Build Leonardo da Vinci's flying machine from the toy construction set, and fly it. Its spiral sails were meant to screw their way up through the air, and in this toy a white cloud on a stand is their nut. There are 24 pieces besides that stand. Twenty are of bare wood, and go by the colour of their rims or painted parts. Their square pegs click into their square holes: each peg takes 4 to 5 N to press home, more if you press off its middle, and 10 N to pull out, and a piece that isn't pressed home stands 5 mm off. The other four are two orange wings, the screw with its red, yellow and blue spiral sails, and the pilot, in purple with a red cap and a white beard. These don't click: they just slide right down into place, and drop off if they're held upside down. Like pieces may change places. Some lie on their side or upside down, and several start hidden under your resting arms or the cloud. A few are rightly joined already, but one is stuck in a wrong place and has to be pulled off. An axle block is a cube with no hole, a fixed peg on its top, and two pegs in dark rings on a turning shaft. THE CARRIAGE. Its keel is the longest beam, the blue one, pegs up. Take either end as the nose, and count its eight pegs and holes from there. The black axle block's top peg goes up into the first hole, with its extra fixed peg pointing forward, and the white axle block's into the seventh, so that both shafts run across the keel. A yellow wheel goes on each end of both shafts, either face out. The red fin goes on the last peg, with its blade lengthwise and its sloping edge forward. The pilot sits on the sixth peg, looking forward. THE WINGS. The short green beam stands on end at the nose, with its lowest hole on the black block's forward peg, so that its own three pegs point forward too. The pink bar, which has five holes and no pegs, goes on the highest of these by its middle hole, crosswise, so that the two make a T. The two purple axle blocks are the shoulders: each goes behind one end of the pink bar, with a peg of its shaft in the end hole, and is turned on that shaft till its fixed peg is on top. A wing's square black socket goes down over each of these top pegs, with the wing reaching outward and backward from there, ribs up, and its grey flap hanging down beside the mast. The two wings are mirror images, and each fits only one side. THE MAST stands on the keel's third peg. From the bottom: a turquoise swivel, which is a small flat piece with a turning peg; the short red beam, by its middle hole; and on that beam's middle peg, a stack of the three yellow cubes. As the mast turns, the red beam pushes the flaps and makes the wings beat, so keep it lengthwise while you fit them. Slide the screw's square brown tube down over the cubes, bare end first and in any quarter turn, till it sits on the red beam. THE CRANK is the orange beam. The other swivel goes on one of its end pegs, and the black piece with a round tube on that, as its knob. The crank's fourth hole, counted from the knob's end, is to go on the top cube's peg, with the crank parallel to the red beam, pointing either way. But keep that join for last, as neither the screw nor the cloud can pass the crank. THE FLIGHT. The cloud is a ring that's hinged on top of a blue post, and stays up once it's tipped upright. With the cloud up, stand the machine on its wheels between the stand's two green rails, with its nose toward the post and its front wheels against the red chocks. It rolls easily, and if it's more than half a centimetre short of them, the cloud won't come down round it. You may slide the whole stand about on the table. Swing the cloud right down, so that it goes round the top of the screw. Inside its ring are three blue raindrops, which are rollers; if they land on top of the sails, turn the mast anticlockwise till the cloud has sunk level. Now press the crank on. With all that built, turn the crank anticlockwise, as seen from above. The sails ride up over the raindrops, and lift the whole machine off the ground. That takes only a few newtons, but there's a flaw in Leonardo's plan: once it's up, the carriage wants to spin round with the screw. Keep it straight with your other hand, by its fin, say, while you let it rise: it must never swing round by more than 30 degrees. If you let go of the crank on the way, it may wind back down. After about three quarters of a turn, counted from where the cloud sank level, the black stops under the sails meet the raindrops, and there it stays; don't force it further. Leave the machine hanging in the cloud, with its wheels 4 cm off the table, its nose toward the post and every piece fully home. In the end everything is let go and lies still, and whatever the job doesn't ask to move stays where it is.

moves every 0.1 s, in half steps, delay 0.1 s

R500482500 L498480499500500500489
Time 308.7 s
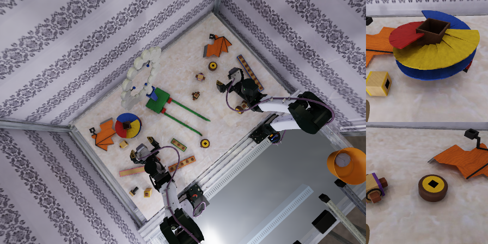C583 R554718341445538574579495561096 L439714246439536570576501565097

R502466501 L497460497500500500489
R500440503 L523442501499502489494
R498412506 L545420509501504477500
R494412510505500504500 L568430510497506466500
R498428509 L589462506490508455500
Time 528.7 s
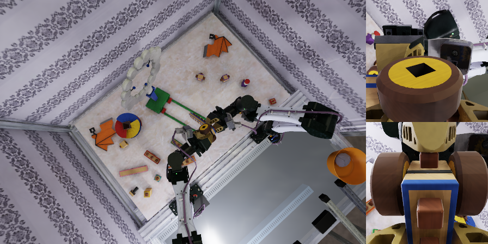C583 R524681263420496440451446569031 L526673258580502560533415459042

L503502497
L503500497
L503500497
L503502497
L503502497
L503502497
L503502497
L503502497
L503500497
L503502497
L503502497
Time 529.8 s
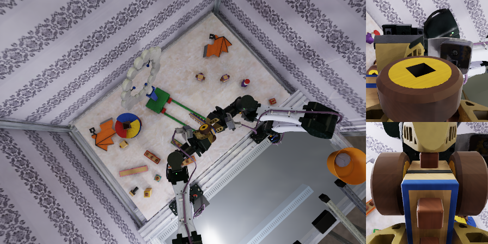C583 R524681263420496440451446569031 L526673258581503559533415459042

hold
R502500501 L501502498498500499490
R503500503 L498502499
R505500504502502501490 L498500499498498499490
R506500502 L496500499
R506500502
R507500501
R507500501
R506500502
R506500502
R506500502
R506500502
R506500502
R506500502
R506500502
R503500500 L501502498
R501500496 L504502498
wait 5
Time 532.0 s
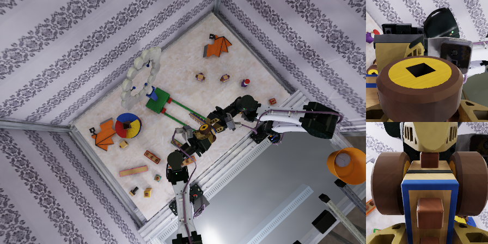C583 R524681263420496440451446568031 L526673258581503559532415459042

hold
hold
L499502502
L499502504
L500502503
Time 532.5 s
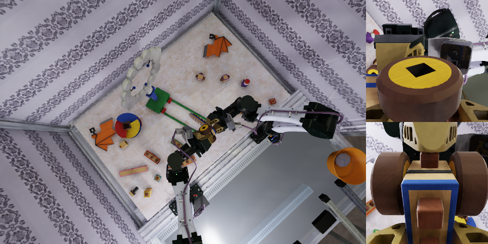C583 R524681262420496440451446568031 L526673258581502559532414460042

L500502503
L500502503
L499502504
L499502504
L499502504
L499502504
L499502504
L499502504
L497500503
L497500503
L497500503
L497500503
L497500503
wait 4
L499502502500500500525
L499500502500502500525
L499500502500502500523
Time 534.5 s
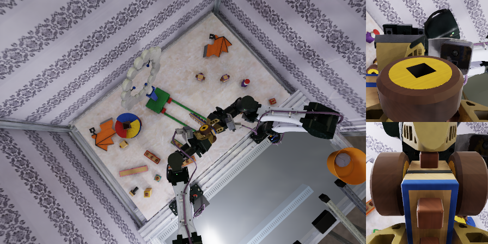C583 R525681262420496440452445569031 L526673258580502559532414460055

hold
R500506500
R500506500
R500506500 L485496493
R500506500 L472492484502500501500
R500506500 L456488471
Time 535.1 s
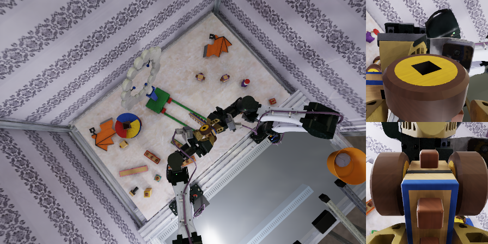C583 R525680262420495440452445568031 L524674257580503560532414460066

R500506500 L451484459
R503484500501504490490 L462482452
R506462502501510483490 L470486454502506501500
R517436501508518472490 L488496464499508502500
R523418504511522468490 L498502475499508502500
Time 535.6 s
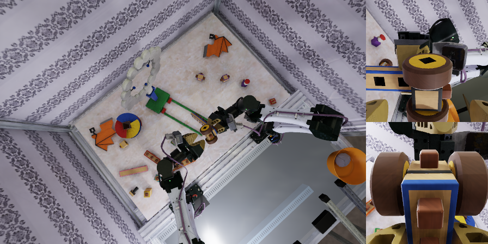C583 R526677262418498443452446569031 L516670253578502562533414461066

R519452505508518465490 L504502483500506503500
R536506504506518453490 L503500487
R550550503506520440490 L502498488
R564570499513520438490 L502498488505504504500
R572566495519516443490 L502496488505504504500
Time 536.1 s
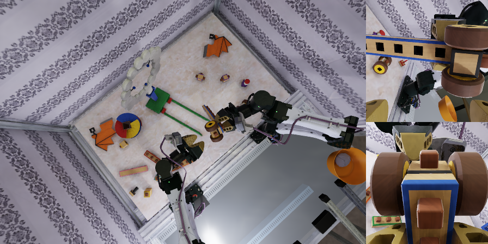C583 R532667265412516456454448572031 L516671252579503561532413462066

R565578492522508446490 L501496490
R559592492523502444490 L501498493
R550592493525496445490 L501496493
R546586492527492449490 L500496494
R539578491527486452490 L500496494
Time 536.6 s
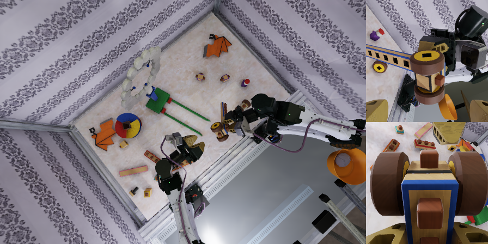C583 R543683266421552467442454567031 L516671251580503560532413462066

R537576490527482452490 L500496494
R535572493527478455490 L500496494
R533566491526476457490 L500496494
R532564490526474457490 L500496494
R530560489525472458490 L500496497
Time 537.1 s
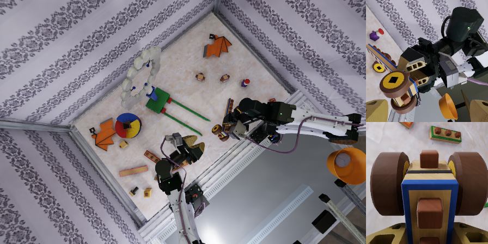C583 R548699266443577472424463554031 L516671251580503560533414460066

R527558489523468460490
R528558492522468458490
R528556492522466458490
R528554492520464457490
R529552490519464459490
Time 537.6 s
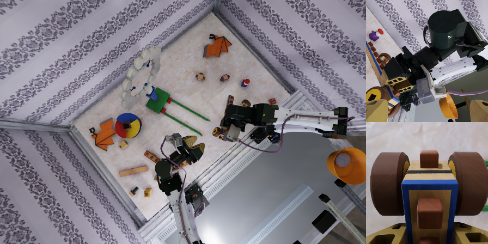C583 R551712266468592477409477534031 L516671250580503560533414460066

R529552490519464459490
R528534492511472468490
R528528492510474469490
R528524492509476471490
R527526489507476470490
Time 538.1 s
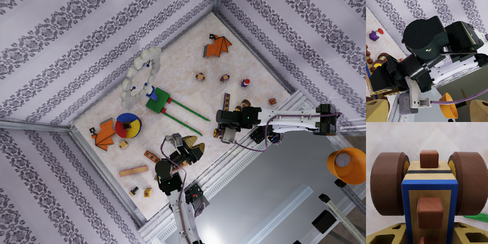C583 R551719266483597483403487519031 L516671250580503559533414460066

R530520489505480473490
R529516490501486477490
R527512489500490482490
R527516486499494483490
R527516486499494483490
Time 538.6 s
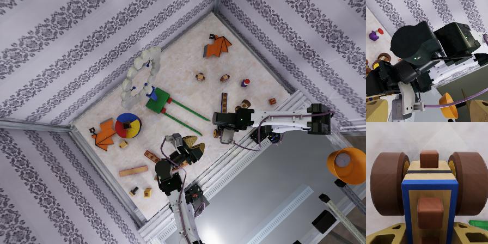C583 R552723267490598486401492511031 L516671250580503559533414460066

R527522486497494485490
R527526486496496483490
R529526488497496482490
R529520488497496482490
R529516488496496483490
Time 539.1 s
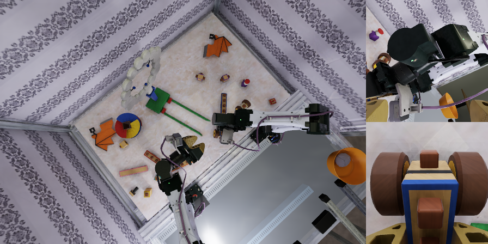C583 R551725267491599486401492511031 L516671250580503559533414460066

R530514486496496483490
R532514487496496483490
R533514486496496483490
R533514486496496483490
R533514486496496483490
R532512487496496483490
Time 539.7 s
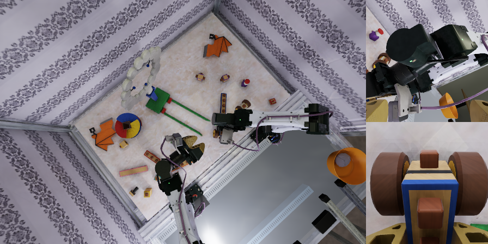C583 R551725267490599486401492511031 L516671250580503559533414460066

R532512487496496483490
R532512487496496483490
R532512487496496483490
R532512487496496483490
R530510486496496483490
R529508488497496485490
R525504489496498489490
R519502493496498492490
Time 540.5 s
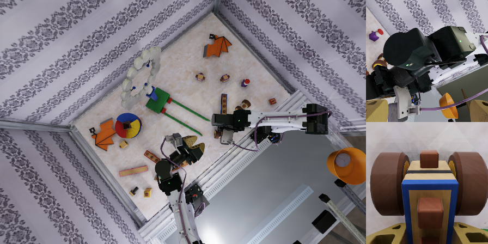C583 R553726266494599486401495510031 L516671250580503559533414460066

R516502493496498492490
R516500493496498492490
R516500493496500492490
R515500494496500492490
R514500493498500493490
R514500493498500493490
R514500493498500493490
R514500493498500493490
R514500493498500493490
R512500495498500493490
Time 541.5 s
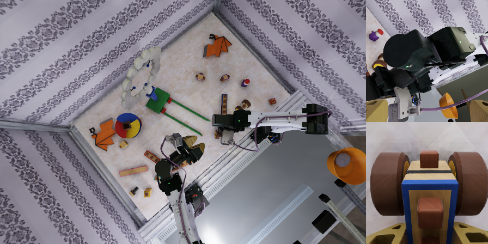C583 R554727266496599486400497509031 L516671250580503559533414460066

R508500496
R504500498
hold
hold
hold
R498498499497502500540
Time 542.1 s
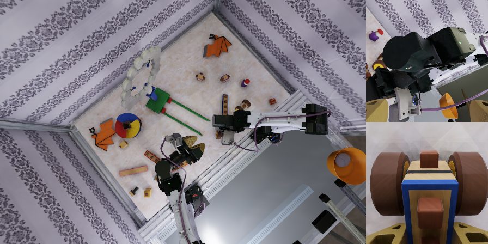C583 R555727265498599485400499509031 L516671250580503559533414460066

R498496499497502500540
R498496499497502500540
R498496499497500500524
R498496499497500500519
R497496497499502502508
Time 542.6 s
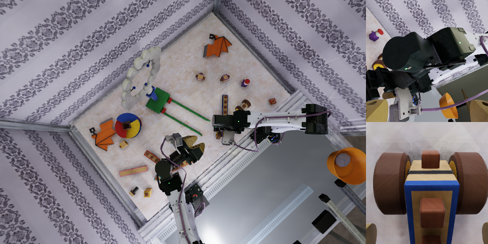C583 R555727265498599485400500509092 L516671250580503559533414460066

R496496499
R496496499
R496496499
R492476506499502504500
R487456513501502508500
R490444518502516507500
R496436523502528504500
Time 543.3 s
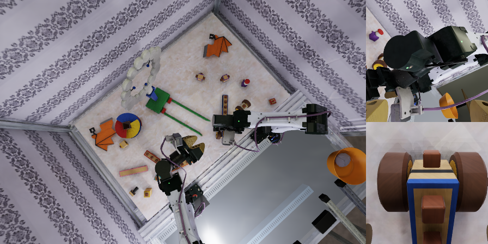C583 R555724265498599485400500509092 L516671250580503559533414460066

R510442529502544501500
R519448534501554498500
R523456535503558497500
R522458536505560497500
R520462538505560497500
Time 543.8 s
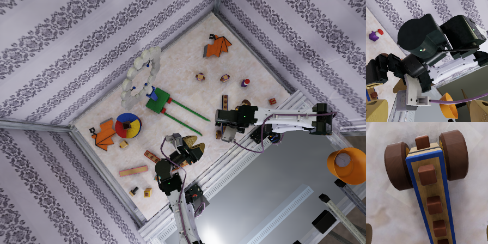C583 R558717269498599486406503535092 L516671250580503559533414460066

R522464539507562498500
R522466542507562498500
R522468542508562499500
R522472542508562499500
R522472542507562501500
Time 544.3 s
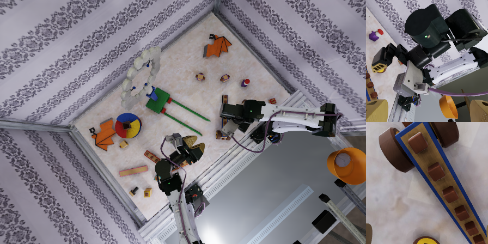C583 R563714274498599488424506564092 L516671250580503559533414460066

R523476541507562501500
R525478542508562499500
R526482540507562498500
R529486540508562496500
R530488539508562496500
